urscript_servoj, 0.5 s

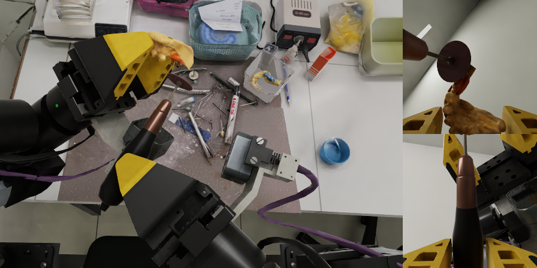R joints 96 69 61 12 50 78, 88 38 399, 69 72 5, 14 -7 -99, 24. L joints -47 75 37 75 19 95, 209 27 410, 27 -76 58, 50 -41 -77, 46. Camera 15 4 681, 36 -8 -93, 0 -100 9
servoj([1.6721, 1.1960, 1.0560, 0.2167, 0.8647, 1.3635]) # right
rq_move(190) # right
servoj([-0.8120, 1.3027, 0.6529, 1.3148, 0.3305, 1.6607]) # left
rq_move(130) # left

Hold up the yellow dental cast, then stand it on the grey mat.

servoj([1.6471, 1.1955, 1.0712, 0.1956, 0.8300, 1.3668]) # right
rq_move(255) # right
rq_move(254) # left
